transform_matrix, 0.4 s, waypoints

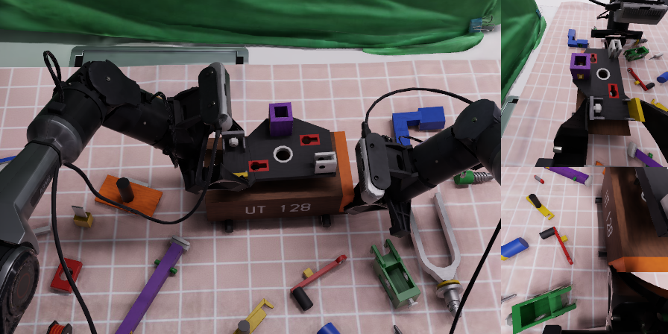R 414 -120 31, -5 61 -79, 100 9 0, 7. L 440 46 114, 7 -71 -70, -100 -10 0, 71. Camera -1 14 861, 49 1 -87, 3 -100 0
right matrix: -0.068 0.996 -0.052 0.414 0.785 0.085 0.614 -0.120 0.616 0.001 -0.788 0.031; gripper: 0.007
left matrix: 0.069 -0.995 0.068 0.440 -0.697 -0.097 -0.710 0.046 0.714 0.002 -0.700 0.114; gripper: 0.071

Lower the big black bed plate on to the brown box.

right matrix: -0.068 0.996 -0.052 0.414 0.785 0.086 0.614 -0.120 0.616 0.001 -0.788 0.031; gripper: 0.000
left matrix: 0.063 -0.996 0.063 0.443 -0.703 -0.089 -0.705 0.044 0.708 0.000 -0.706 0.108; gripper: 0.030
